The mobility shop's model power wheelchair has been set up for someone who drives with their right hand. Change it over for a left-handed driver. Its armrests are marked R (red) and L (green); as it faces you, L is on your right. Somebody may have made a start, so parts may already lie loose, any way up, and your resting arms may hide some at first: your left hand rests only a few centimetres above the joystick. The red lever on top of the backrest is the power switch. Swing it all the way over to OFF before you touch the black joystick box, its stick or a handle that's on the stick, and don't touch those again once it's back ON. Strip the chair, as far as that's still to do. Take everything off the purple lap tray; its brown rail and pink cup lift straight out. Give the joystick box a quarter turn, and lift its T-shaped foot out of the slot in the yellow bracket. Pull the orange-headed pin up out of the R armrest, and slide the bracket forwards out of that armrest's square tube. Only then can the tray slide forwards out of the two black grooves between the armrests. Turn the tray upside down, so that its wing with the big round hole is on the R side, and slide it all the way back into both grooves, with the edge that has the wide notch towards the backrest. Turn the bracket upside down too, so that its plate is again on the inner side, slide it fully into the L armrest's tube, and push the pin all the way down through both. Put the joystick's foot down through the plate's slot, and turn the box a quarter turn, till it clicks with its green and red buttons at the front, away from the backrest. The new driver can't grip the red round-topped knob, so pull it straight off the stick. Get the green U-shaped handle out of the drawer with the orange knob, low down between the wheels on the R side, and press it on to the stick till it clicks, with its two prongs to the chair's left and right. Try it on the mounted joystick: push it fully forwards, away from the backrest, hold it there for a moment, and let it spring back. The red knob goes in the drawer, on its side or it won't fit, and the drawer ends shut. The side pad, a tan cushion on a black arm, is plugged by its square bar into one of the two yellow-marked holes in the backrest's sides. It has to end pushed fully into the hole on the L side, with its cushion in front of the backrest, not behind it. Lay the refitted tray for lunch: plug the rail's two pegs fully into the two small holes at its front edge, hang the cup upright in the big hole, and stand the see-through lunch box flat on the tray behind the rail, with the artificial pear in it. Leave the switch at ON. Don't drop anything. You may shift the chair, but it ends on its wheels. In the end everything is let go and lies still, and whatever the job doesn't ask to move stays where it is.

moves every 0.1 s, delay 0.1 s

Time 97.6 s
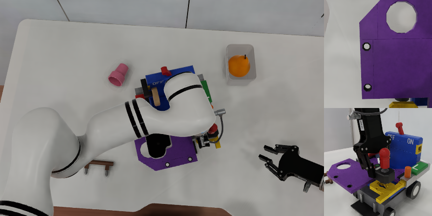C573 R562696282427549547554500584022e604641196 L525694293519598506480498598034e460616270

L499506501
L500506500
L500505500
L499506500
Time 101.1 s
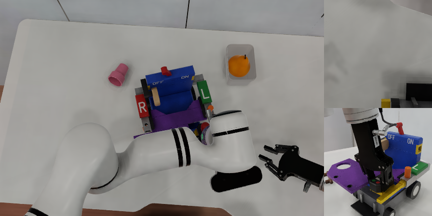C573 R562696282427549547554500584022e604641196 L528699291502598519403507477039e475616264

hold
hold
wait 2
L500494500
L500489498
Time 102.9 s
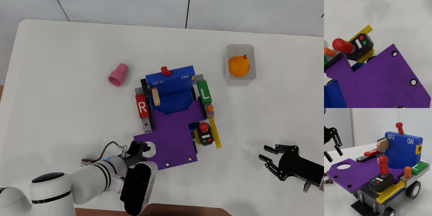C573 R562696282427549547554500584022e604641196 L486694281540585535482544412030e406634241

L453509513486464469500
L458514515485467468500
L483526523488474475500
L506537528490481482500e523530502
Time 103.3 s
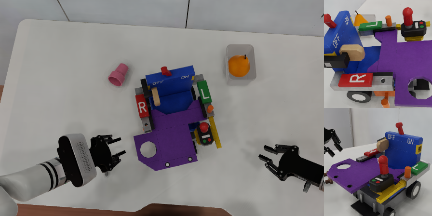C573 R562696282427549547554500584022e604641196 L471699287556571542540521411030e393632213

L526534524493490487500e529536513
L527528521495493490500
L525524519497495493500
L522524517497495494500
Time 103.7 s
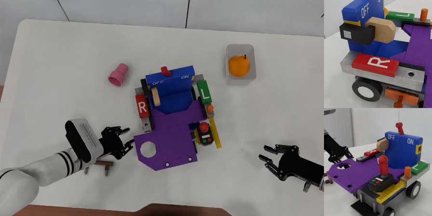C573 R562696282427549547554500584022e604641196 L478712296561566544555504417030e403643216

L521521516499498496500
L520519514
L516514512
L513510509
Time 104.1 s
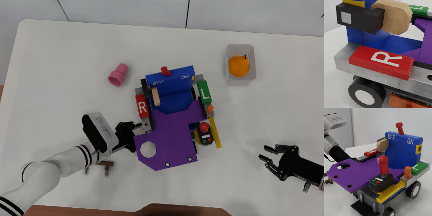C573 R562696282427549547554500584022e604641196 L485720301562564545558501418030e410648222

L506505505
L502501502
L500500501500499500470
L500500501500499500470
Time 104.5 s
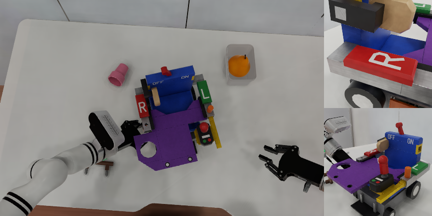C573 R562696282427549547554500584022e604641196 L489723303562564545558500419024e414649224

L501500500500500500483
L501500500500500500483
L501500500500500500483
hold
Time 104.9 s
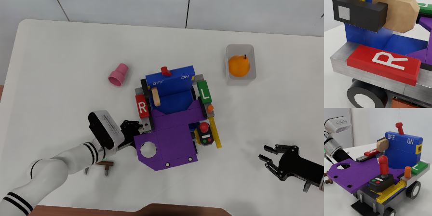C573 R562696282427549547554500584022e604641196 L488723304562564545559500419017e414649224

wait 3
L497500498
L492500497
L481499495
L473499492
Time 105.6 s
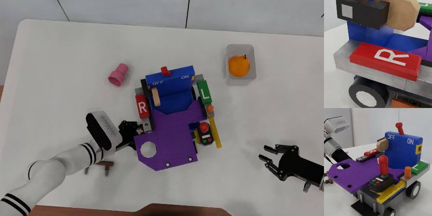C573 R562696282427549547554500584022e604641196 L486723303562564545559500419018e413649223

L468499491
L467499491
L468499491
L470499492
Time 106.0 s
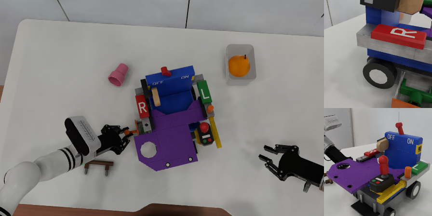C573 R562696282427549547554500584022e604641196 L473723300562564545559501419018e408647218

L478499494
L485499496
L493499498
L497499499
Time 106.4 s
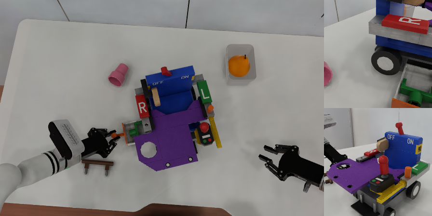C573 R562696282427549547554500584022e604641196 L466723298562564545559501419018e406646215

hold
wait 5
L499499500500500500514
L499499500500500500513
L498500501500500500510
